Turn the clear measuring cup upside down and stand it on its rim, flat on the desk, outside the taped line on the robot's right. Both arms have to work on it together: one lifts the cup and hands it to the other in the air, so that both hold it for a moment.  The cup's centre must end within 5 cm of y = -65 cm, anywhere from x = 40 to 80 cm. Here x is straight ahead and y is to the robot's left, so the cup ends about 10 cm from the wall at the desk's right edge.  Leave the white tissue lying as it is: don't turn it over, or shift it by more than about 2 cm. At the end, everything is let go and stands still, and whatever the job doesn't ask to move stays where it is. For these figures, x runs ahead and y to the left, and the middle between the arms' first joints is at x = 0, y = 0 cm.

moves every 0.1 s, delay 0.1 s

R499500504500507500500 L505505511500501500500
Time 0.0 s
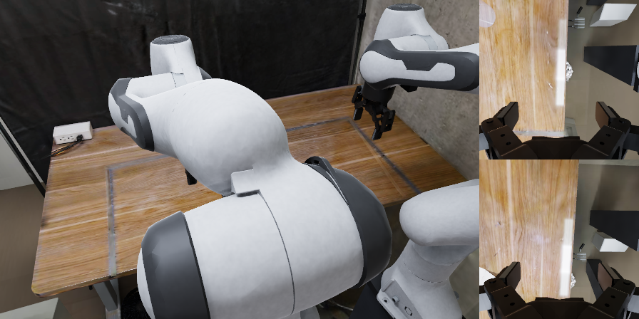C542 R588650446500600503533503406085e623568331 L468653406500600499532499405085e505567296

R498501507500514500500 L509511523500503500500
R497501515500527500500 L518523544500505500490
R495503522499537501500 L527534561500507499490
R493505528499545501500 L532543573499508499486
R492506531498550502500 L533549578498509498493
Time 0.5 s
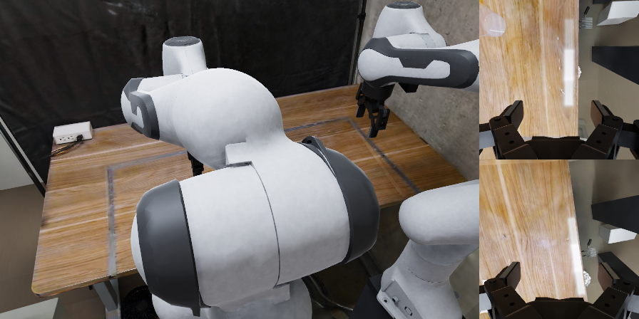C542 R587650450501600504501504400085e620567334 L473659419498600503524503403072e502564306

R491507534498553502500 L532553579497509498488
R491507535497556502500 L531556579498509498493
R490507537497558502500 L529559576498509498486
R489506538498560502500 L528561574498509498491
R490506532498556502500 L523558564498509499489
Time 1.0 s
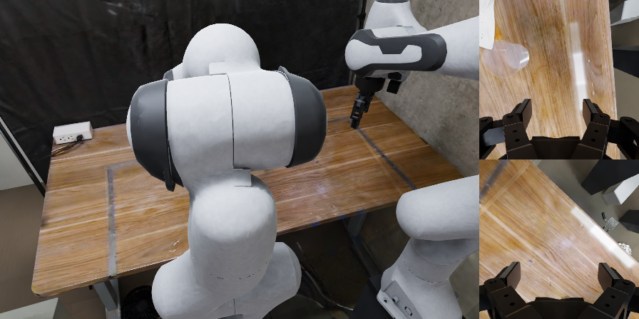C542 R585651461502600502436503424085e611563344 L484677445500600503511503401051e495561336

R491505525498551502500 L518554556499509500495
R493504517498541502500 L512544543499507500493
R495503511499533502500 L508534533500506501500
R496503506499521502500 L504521522500505501500
R496502504499512502500 L501511514500503501500
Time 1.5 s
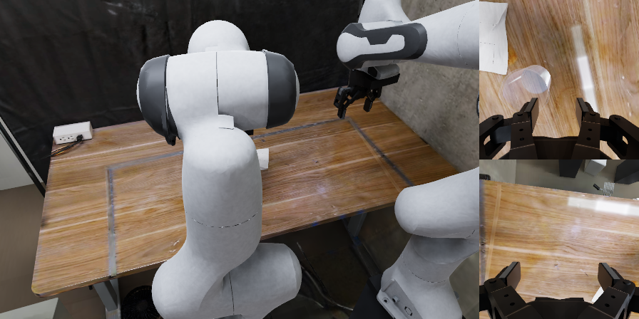C542 R584652466501600501406501465085e607561351 L490692460501600502504502400042e492565357

R496502503499506502500 L500505508
R496502503499504501500 L499503505
R496502502499503501500 L499503504
R497503502 L499504503
R497503502 L500504502
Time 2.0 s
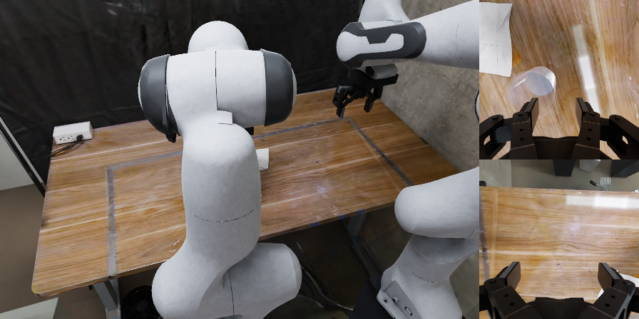C542 R584652466501600500405501468085e607561351 L490692461500600503503503400042e492566360

R498502502 L500504502
R499501502 L500503502
L500502501
hold
hold
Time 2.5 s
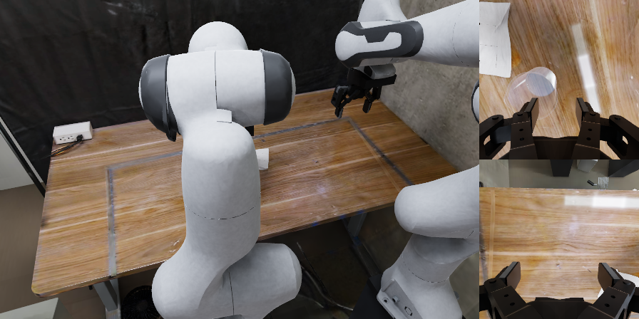C542 R583652467500600500405500469085e606561353 L490694461500600502502502400042e491567362

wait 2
L498506501
L497513502
L496527503
L496540503
L498545502
L499545501
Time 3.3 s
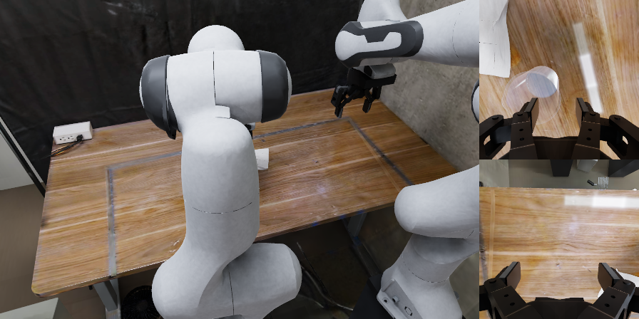C542 R583652467500600500405500469085e606561353 L489702462500600503501503400042e490570366

L500537500
L500529501
L500519502
L500511502
L500505502500498500460
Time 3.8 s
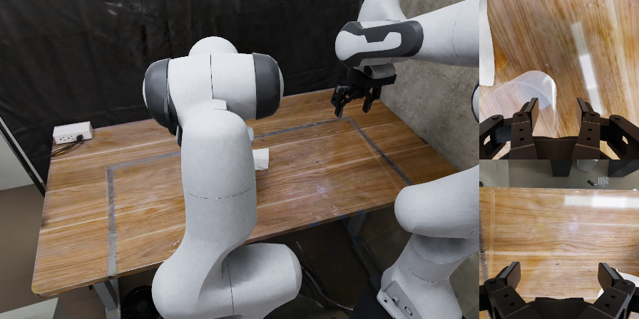C542 R583652467500600500405500469085e606561353 L489714462500600502500502400042e489574373

L500501502500498500460
L500500502500498500461
L500500501500498500471
L500500501500498500480
L500500500500498500490
